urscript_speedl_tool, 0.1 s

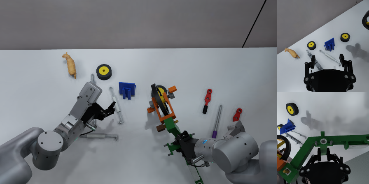R 118 909 271, -35 88 32, 42 46 -79, 16. L -111 876 405, 41 49 77, 84 12 -52, 68. Camera 1052, 0 90 44, 100 0 0

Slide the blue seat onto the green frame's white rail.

speedl(in_tool([0.000, 0.000, 0.000, 0.00, 0.00, 0.00]), a=5) # right
rq_move(255) # right
speedl(in_tool([-0.054, 0.009, 0.129, 0.51, 0.44, -0.32]), a=5) # left
rq_move(8) # left
